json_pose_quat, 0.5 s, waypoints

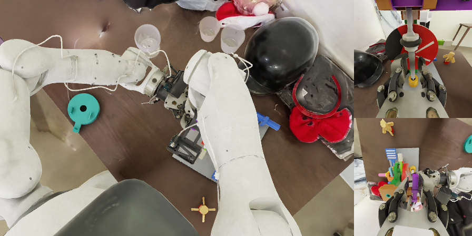R 352 75 255, -23 -9 -97, -22 98 -3, 24. L 403 82 147, 18 -98 2, -98 -18 0, 23. Camera 203 -3 1264, 13 12 -98, 69 -72 0
{"right": {"position": [0.352, 0.075, 0.255], "rotation": [0.122, 0.107, -0.986, 0.030], "gripper": 0.024}, "left": {"position": [0.403, 0.082, 0.147], "rotation": [0.456, 0.537, -0.447, 0.551], "gripper": 0.023}}

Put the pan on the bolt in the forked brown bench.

{"right": {"position": [0.349, 0.074, 0.265], "rotation": [0.127, 0.110, -0.986, 0.023]}, "left": {"position": [0.400, 0.095, 0.146], "rotation": [0.456, 0.535, -0.452, 0.549]}}
